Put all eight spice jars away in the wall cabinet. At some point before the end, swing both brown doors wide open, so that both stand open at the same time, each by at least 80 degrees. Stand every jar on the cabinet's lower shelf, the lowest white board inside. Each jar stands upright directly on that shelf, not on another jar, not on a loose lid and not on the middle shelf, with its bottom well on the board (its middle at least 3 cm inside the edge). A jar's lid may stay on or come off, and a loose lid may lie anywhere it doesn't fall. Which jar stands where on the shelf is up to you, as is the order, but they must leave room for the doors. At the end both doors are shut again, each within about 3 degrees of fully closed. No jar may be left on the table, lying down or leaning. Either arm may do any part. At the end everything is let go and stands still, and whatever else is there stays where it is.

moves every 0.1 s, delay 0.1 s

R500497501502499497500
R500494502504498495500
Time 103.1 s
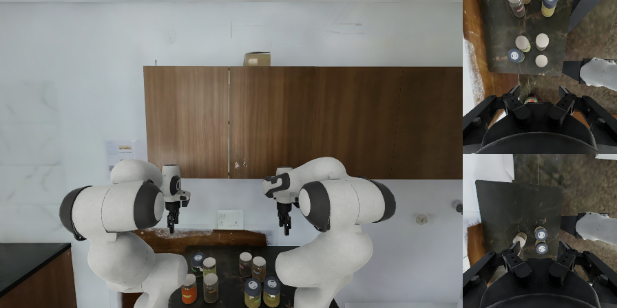C507 R568632477502600496503496400085e571544362 L427628475501600502506502400085e432545355

R501487505508496486500
R502480506513494479500
R501472507517493471500
R501468507519493466500
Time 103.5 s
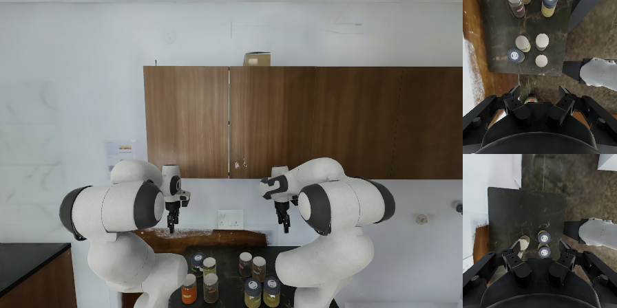C507 R568628481517598505510504401085e569546359 L427628475501600502506502400085e432545355

R503467507519494463500
R506468507518495462500
R509470509517497461500
R510471512516498461500
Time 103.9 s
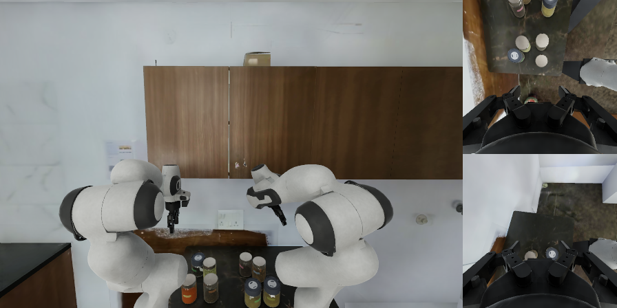C507 R566617484550583525521516404085e562550353 L427628475501600502506502400085e432545355

R510471514514499460460
R508471516513500460460
R507470517511501460460
R505468518509502459460
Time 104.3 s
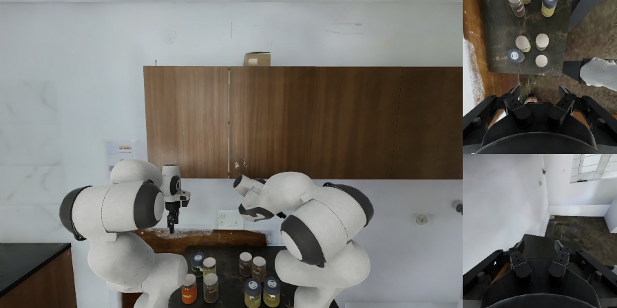C507 R567609488577552537531520407052e551553352 L427628475501600502506502400085e432545355

R503467520508503459460
R500468522506504459460
R497471526505504460473
R495473528504504461488
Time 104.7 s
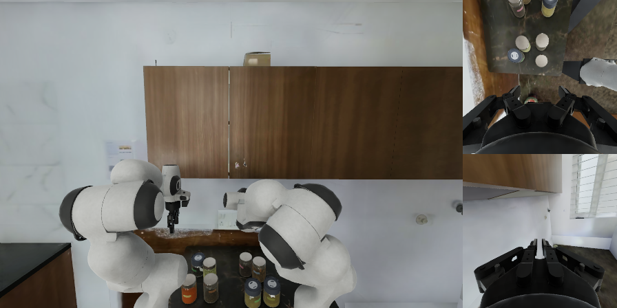C507 R568598493592511539537513408002e537555357 L427628475501600502506502400085e432545355

R494475531503504462500
R494476533503504462500
R494477535503504461500
R493477536502504461500
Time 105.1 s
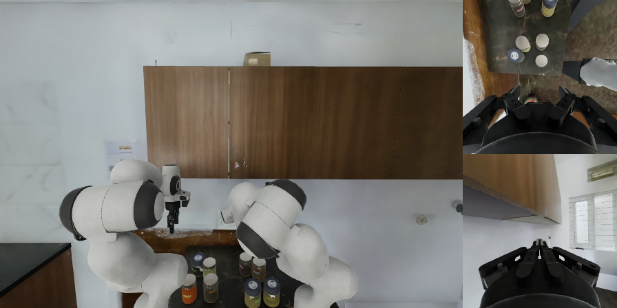C507 R566590502588467535537498407002e522558372 L427628475501600502506502400085e432545355

R492479537502504461499
R491478537503504460499
R490478535503504461499
R488479532504504461499
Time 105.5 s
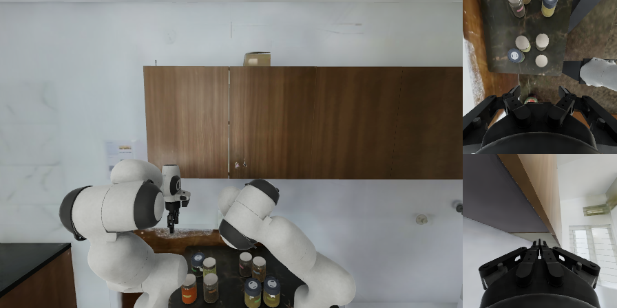C507 R565585513572439533531486406002e509566387 L427628475501600502506502400085e432545355

R488484524504503468499
R487488518503502474499
R487491510503500482499
R487493505502499488499
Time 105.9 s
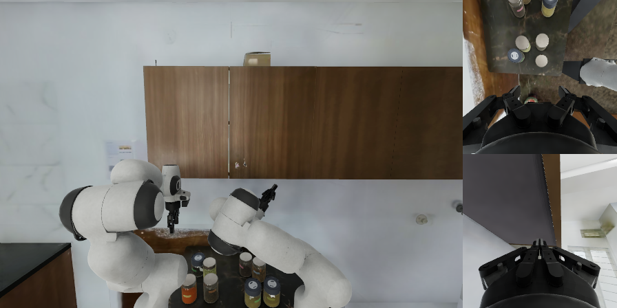C507 R564583519559425530525482405002e501575395 L427628475501600502506502400085e432545355

R490494502502499493499
R492496502502499495499
R494497502501499496499
R495497502501499496499
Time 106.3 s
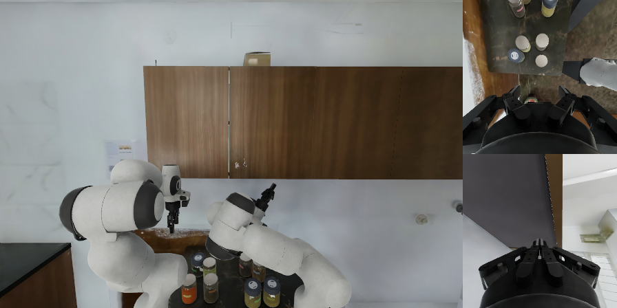C507 R563582519556423530525481405002e499579396 L427628475501600502506502400085e432545355

R496498501501499497499
R498499501
hold
hold
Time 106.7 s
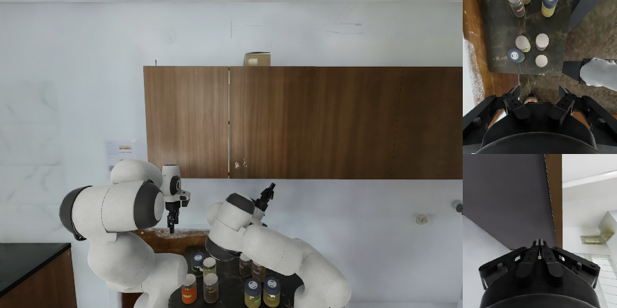C507 R562581519555422530525481405002e499579396 L427628475501600502506502400085e432545355

hold
hold
hold
hold
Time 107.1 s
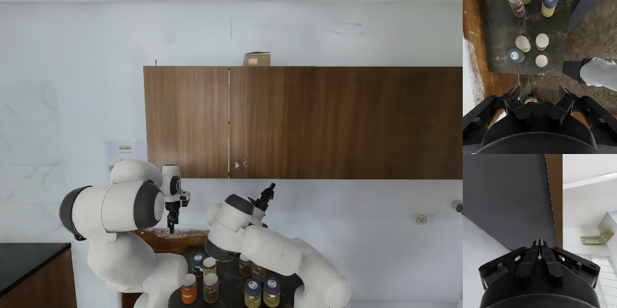C507 R562581519554421529525482405002e499580396 L427628475501600502506502400085e432545355

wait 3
R500495499
R500490499
R500481498
R500473496500499501499
R500470494
R501471493498498502499
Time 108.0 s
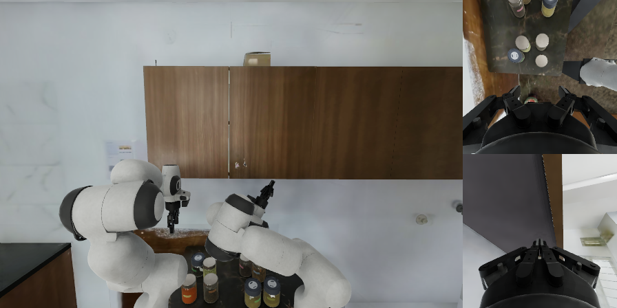C507 R560573519551419527527485405002e499579394 L427628475501600502506502400085e432545355

R503482490496499503499
R506492486495500503499
R507501485494502503499
R507501484495503502499
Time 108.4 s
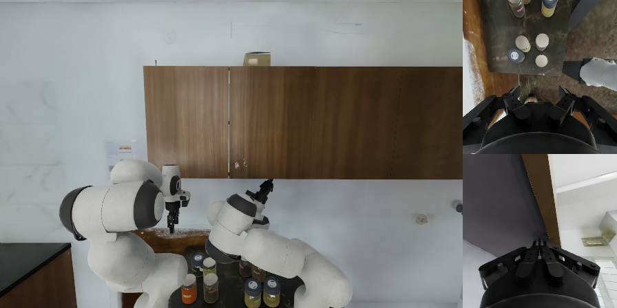C507 R560569517551419529529485406001e500578390 L427628475501600502506502400085e432545355

R506501484497504502499
R506501483498505502499
R506501480499507501499
R505501476500508501499
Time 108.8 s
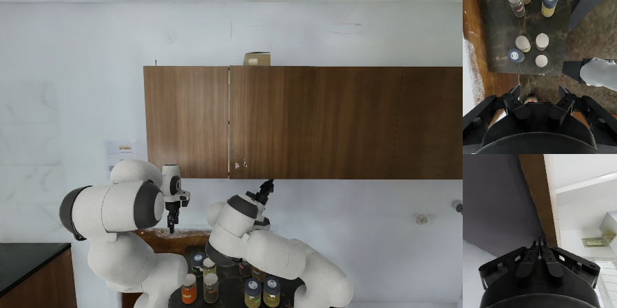C507 R560569514551419529528484405001e500577387 L427628475501600502506502400085e432545355

R505501470502510501499
R505501464503511501499
R507499456505513501499
R508498451505514500499
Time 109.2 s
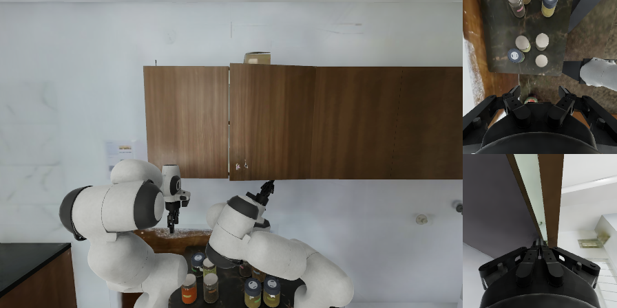C507 R560569507552418523522487403001e501578384 L427628475501600502506502400085e432545355

R510496448506515499499
R512495446506516499499
R515494446507516499499
R517494446507516499499
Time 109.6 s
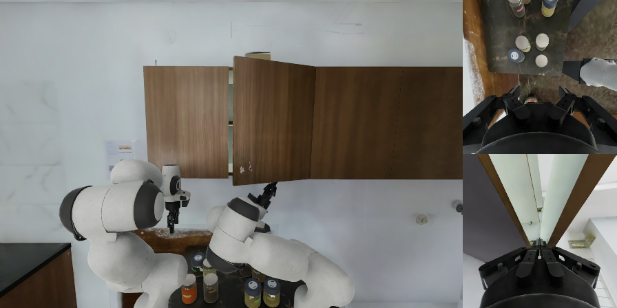C507 R563569496553416513511492401001e501578381 L427628475501600502506502400085e432545355

R520494447507515499499
R523494448507515499499
R527495449507515500499
R530495450507515500499
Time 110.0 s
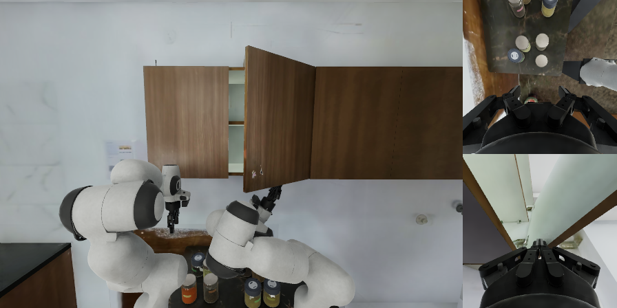C507 R569568486552414502501498400001e501580378 L427628475501600502506502400085e432545355

R533496452507515501499
R536498454507515502499
R539499457508514503499
R541500460508513503499
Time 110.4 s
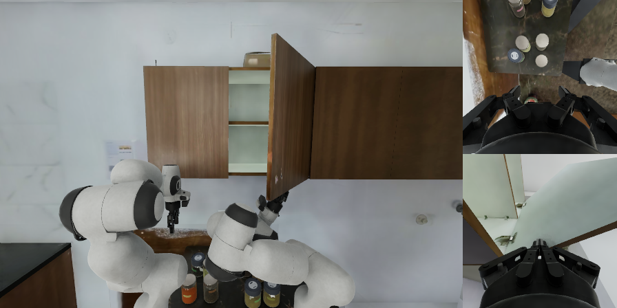C507 R576567477551414494492503400001e500581379 L427628475501600502506502400085e432545355

R544501464508512503499
R545502467509511503499
R547502471509511504499
R548502473509511504499
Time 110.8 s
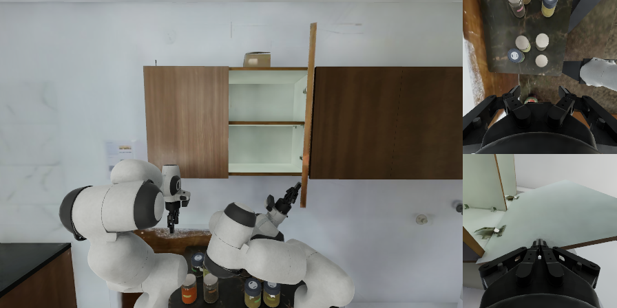C507 R588567471550415483482509402001e499582385 L427628475501600502506502400085e432545355

R545503477509510505499
R542503480509508505499
R536504484508506506499
R531504488507505506499
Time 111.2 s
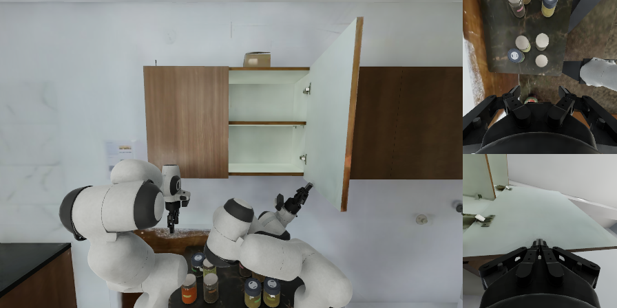C507 R598566467549417475475515404001e498582393 L427628475501600502506502400085e432545355

R525505492506504506499
R520506495505503506499
R517506496505502506499
R516506496504502506499
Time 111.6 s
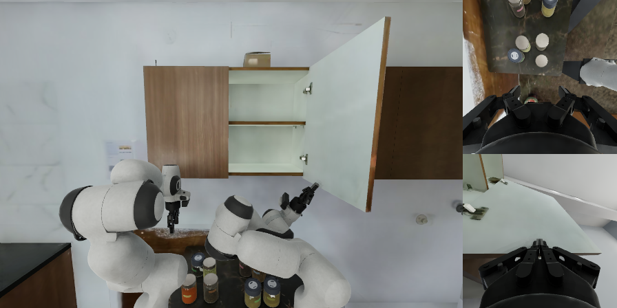C507 R602566466549418471473517405001e498581398 L427628475501600502506502400085e432545355

R511513495504501507499
R506520495504501507499e501499503
R498536497504498512499
R490550499504496517499
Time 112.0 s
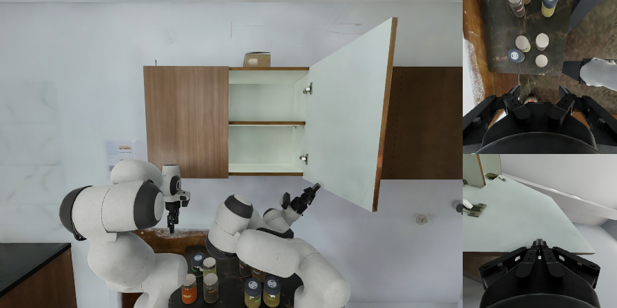C507 R603568466551420469472518406001e498581398 L427628475501600502506502400085e432545355

R486557502504493527499
R484559504504489536499
R486556506503488544499
R489553507502487549499
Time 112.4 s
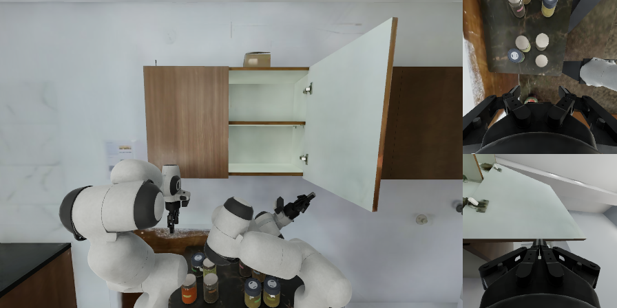C507 R597581467569434471478519404001e500579388 L427628475501600502506502400085e432545355

R494551508501488551499
R497551509499488551499
R497553510498489551499 L500498501501501503500
R495554511497489550499 L499495502502502506500
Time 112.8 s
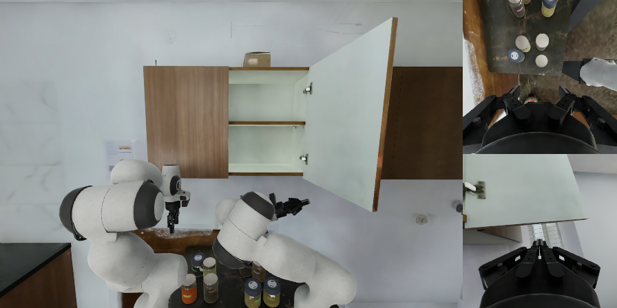C507 R593590469594470481486516402001e512567371 L427628475501600502506502400085e432545355

R490556512496488549540 L498489505505504516500
R486556513496487548540 L497483507508506524500
R483558513495487547540 L497476509510506532500
R481559512495486547540 L496472510512505537500
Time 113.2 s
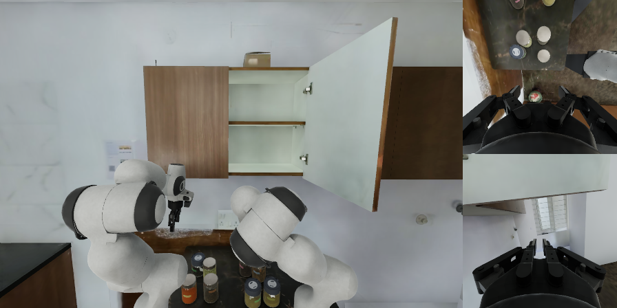C507 R589602472598518495492514401034e528559360 L427624478479597509497508400085e435546353

R480562511495486546540 L494469511512504539500
R479564510495486546540 L492468512512503540500
R476565509494486545532 L491469513510502541500
R474564508494486545520 L491469515509501541500
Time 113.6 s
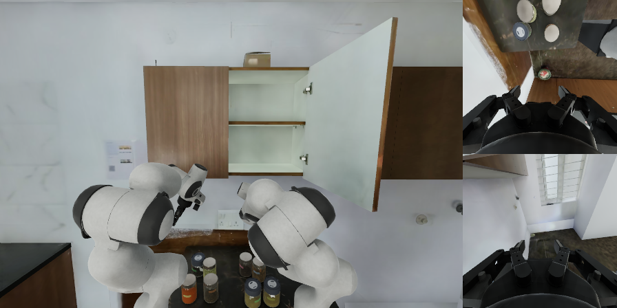C507 R585613476585553505498513401078e538556354 L427617482448583520488516402085e442548352

R472563507494486545507 L492469516508500541460
R470562506494486545500 L493469517507500541460
R468561505494486545500 L495469519505499541460
R466561504494487545500 L497471521504499540460
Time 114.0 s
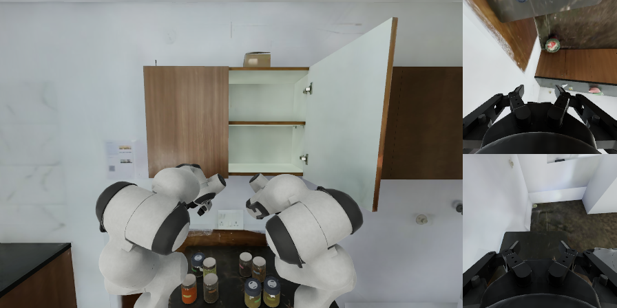C507 R579626478554583513504513401085e550553352 L425607486419551528477517404053e452549354

R464560504494488545500 L499472524503498540460
R463558504493489545500 L500473526503498539460
R464555503493490542500 L501473528502499539467
R466551503493491540500 L502474530501500538483
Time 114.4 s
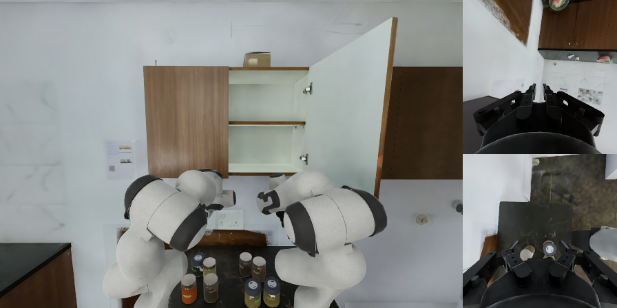C507 R571638479514598514508513401085e561549354 L425598491405512529471508405005e462549362

R471543503494493531500 L503474531501500538495
R476536502495495523500 L504475531501500538500
R482527501496496514500 L505476532501501538500
R485520500497496509500e515490520 L506477533501501538500
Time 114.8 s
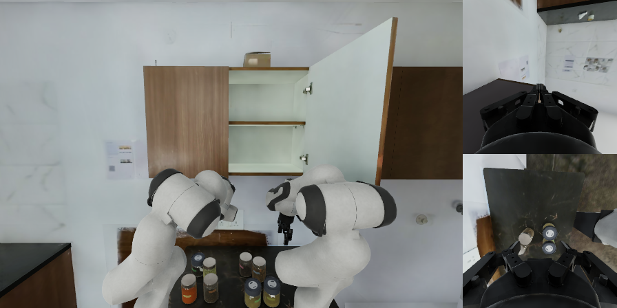C507 R567646480489599511507512401085e569545359 L426589499409472531469495405001e470549376

R488516499498496506500 L506479534501501538499
R489513499498496505500 L507480535502501539499
R490513499498496504500 L507482534503501537499
R491514499498496504500 L509482532504501536499
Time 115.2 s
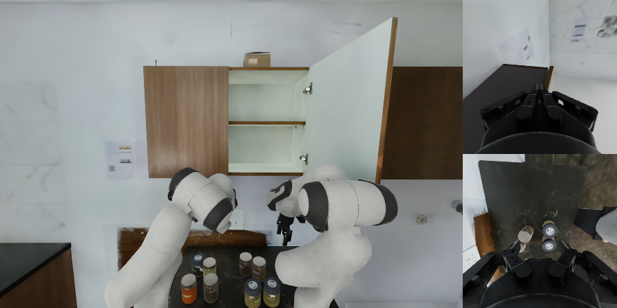C507 R566647480486599510508511401085e571544361 L427584509426442532472483405001e479553390

R492513499498497503500 L510484524504500531499
R495511499498498502500 L513487517504501526499
R497507500 L514491510503501518499
R499502501 L513493505503502512499
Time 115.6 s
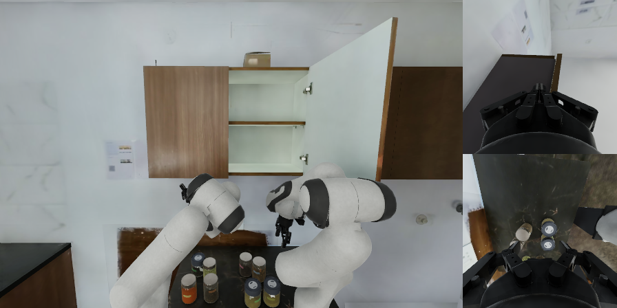C507 R564650479484598507511509401085e572543364 L428581515441425531477479405001e489562399

L511495503502502508499
R500497501 L507496503502502505499
R500496501 L505497503502502504499
R500496501 L504497503502502503499
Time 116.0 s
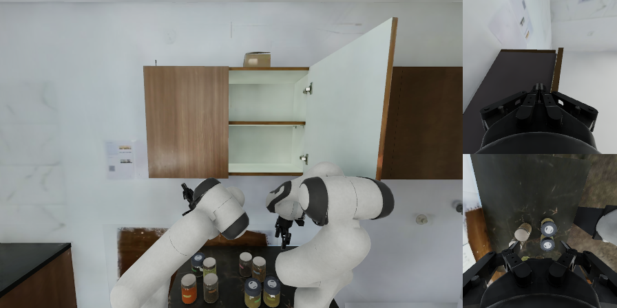C507 R564651480483598507511509401085e572543365 L429581516444423531478478405001e492565399

R500496500 L503497503502501503499
R500497500 L502498502501501503499
R500498499 L502499501
R500499498
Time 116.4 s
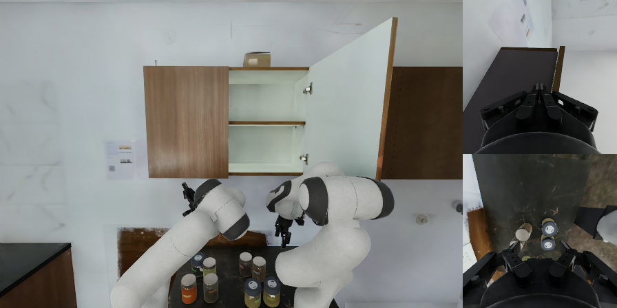C507 R564650480483598508511510401085e572543365 L430580516446422531477479405001e493566400

R500499498
R500499498
R500499498
R500499498
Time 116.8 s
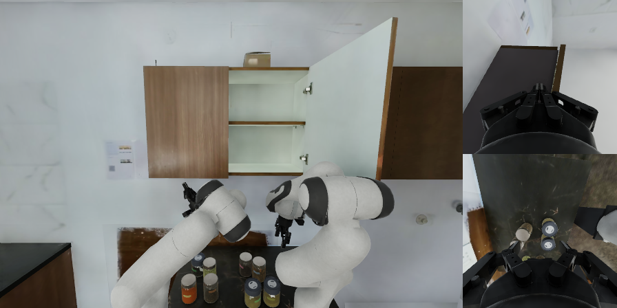C507 R564650480483598508511510401085e572543365 L430580516447421531477479405001e493567400

R500499498
R500499498
R500499498
R500499498
R500499498
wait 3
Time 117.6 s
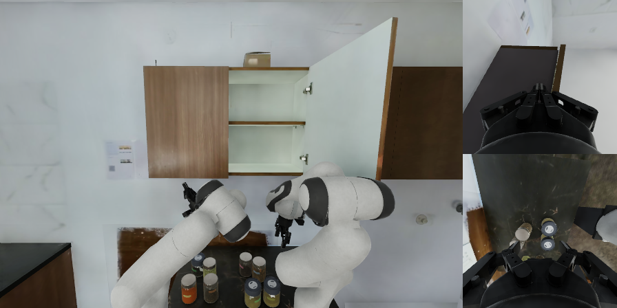C507 R563650480483598508511510401085e572543364 L430580516447421531477479405001e493567400

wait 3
R499503499500501502500 L499495500
R497505499500502504500 L500489500
R493509498499503509500 L501480500
R490513498498504513500 L502474501
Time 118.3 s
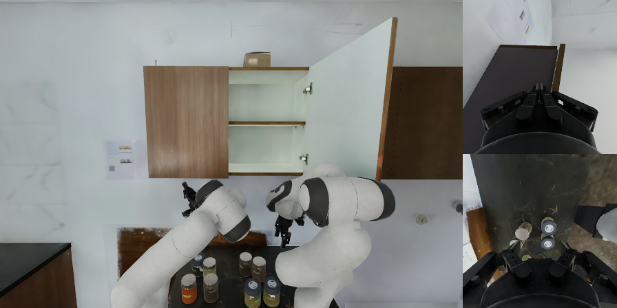C507 R562650479479597507507509401085e573543364 L430576516447420529476481405001e493566398

R485517499497505519500 L502475498
R481520501497506523500 L501480496497499498499
R480522505496508526500 L500490493496498499499
R482523508495509527500 L500498490495499499499
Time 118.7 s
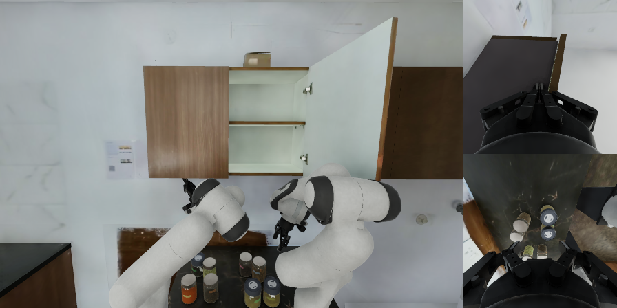C507 R556652477458590508499508400085e577543366 L431569514447420527476483404001e491564395

R485523511495510526500 L500503490495498500499
R488523512494510525500 L500503488496498501499
R490523513494511524500 L500503487498497502499
R491522513495511524500 L500502485499496503499
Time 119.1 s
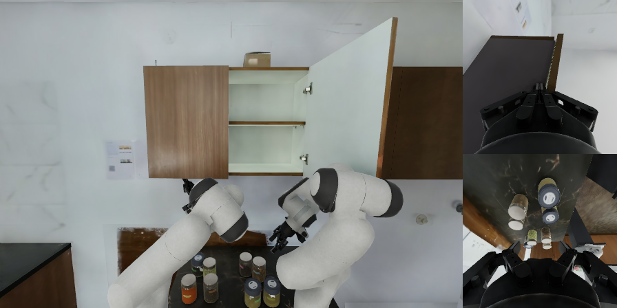C507 R550655478433573511486503401085e583541374 L431569512446421529475482405001e490562392

R491522513496512524500 L500502481500494504499
R492522514496513523500 L500501476501493505499
R494527514497515521500 L499500468503491506499
R494531513498515519500 L498500462504490506499
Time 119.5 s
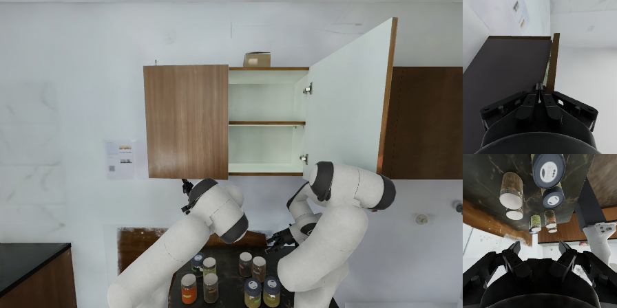C507 R544656481416550522472495404085e586539386 L431569509448419528478481404001e490562390

R495538510499516517500 L495498455506488507499
R495543506500516515500 L493496450506487507499
R496550502500516512500 L489495448506487507499
R497555500501516510500 L487493446506487507499
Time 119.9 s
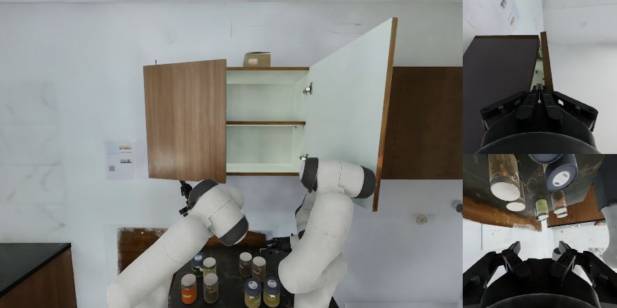C507 R539661485413525543454490412085e581539407 L429569498450416520487485402001e491563387

R500560496501515507500 L483492447506487507499
R502564494502514506500 L481493447506486506499
R507566489501510502500 L477493448506486505499
R511567485500507500500e472559607 L475493449506486504499
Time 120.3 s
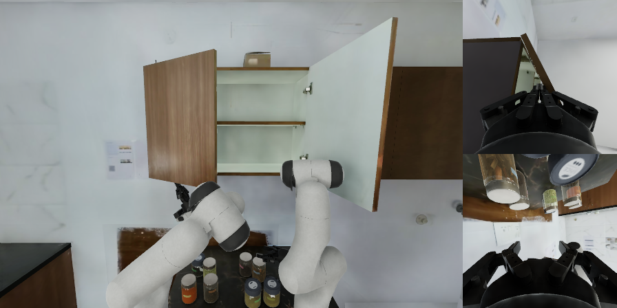C507 R538668485419513557442489419085e573544428 L425569489452413514495487401001e491564384

R519564482499503497500e486558589 L472493451506487503499
R525558483499500495500 L470493453506487502499
R535551482498495492500 L468493456506488501499
R540546478497489490500 L466493458506489501499
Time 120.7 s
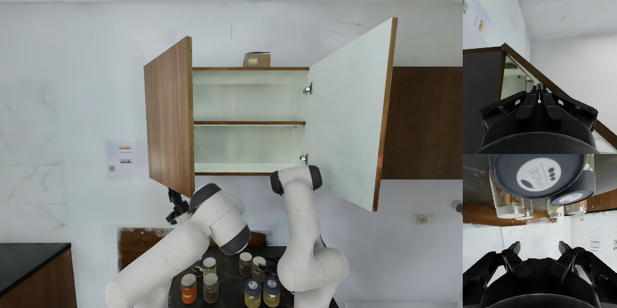C507 R544681482422513562437493422085e569555448 L417569479452413507505489401001e492565382

R549541471496482487500 L465493461506490500499
R558539467496478484500 L464493462506490499499
R560539466495476482500 L462494465506490498499
R559542465495475481500e510523521 L461494467506490497499
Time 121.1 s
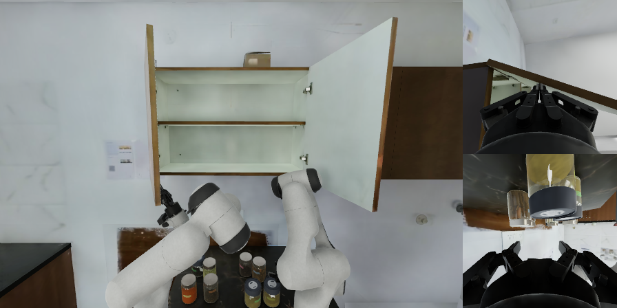C507 R558687476416522550449501414085e573561454 L407569472450414502512490401001e491564383

R548545468495476482500e507526523 L459494470507491496499
R540546470495477483500 L457494473507491496499
R527547473495481487500 L458495477506492495499
R518548475494484490500 L460495480506492495499
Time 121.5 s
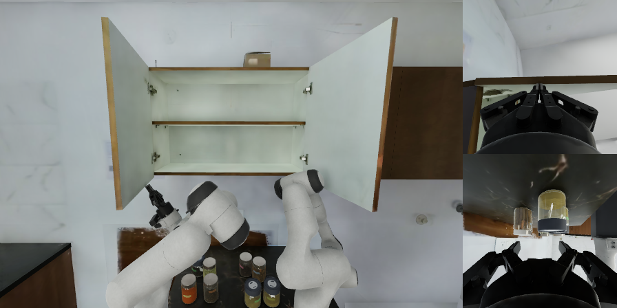C507 R570694473414534537463508407085e575564457 L396568467445416496518492402001e490563385

R510544477494488493500 L466496484505493496499
R506541478494490494500 L471496488504494496499
R505534480494492495500 L477497492503496496499
R507527483495494496500 L481497497503497496499
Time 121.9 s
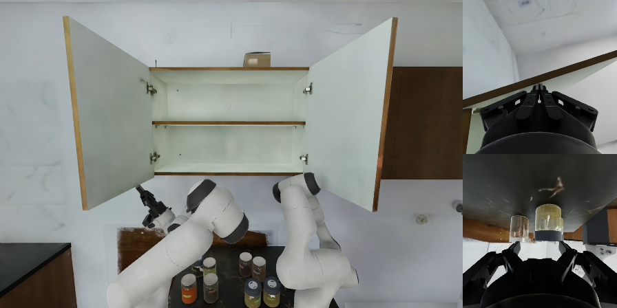C507 R570700471413537531470508405085e574568460 L387568463442419490524494403001e490562389

R508523485495495496500 L485498500502498497499
R509521487496495496500 L487499503501499497499
R509520487496496496500 L490503503
R508520486496496497500 L493508504
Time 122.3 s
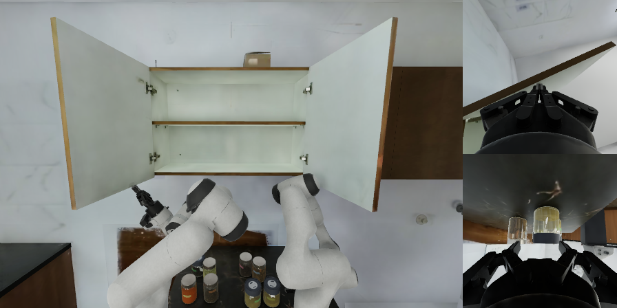C507 R570701471413538530471508405085e574570462 L384568462441420488526495404001e490562390

R507518487496496497500 L501522504502500494499
R504513489496496499500 L509537505503501490499
R502508492497497499500 L515550505505501479499
R501502496 L520557506507502471499
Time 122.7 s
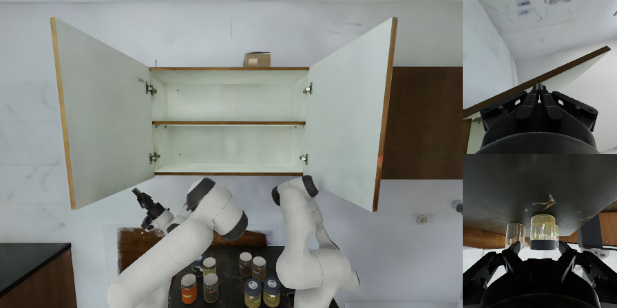C507 R572707467413542526474505404085e574573464 L386577463433427487524495403002e488560388

R500498499 L521554507508502463499
R499495501 L522550509507502458499
R499495502 L519544509506502455499
R499495502 L516541509506502454499
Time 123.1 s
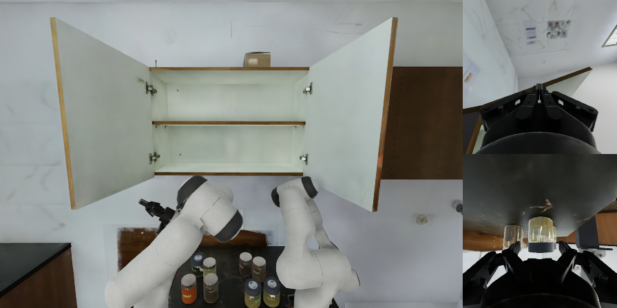C507 R572707467413542525475504403085e574574465 L392589465413452486518496402002e482556380

R499495502 L515541508505502455499
R499495502 L515541509505502455499
R499495502 L517543509504503456540
R499495502 L519543510504504456540
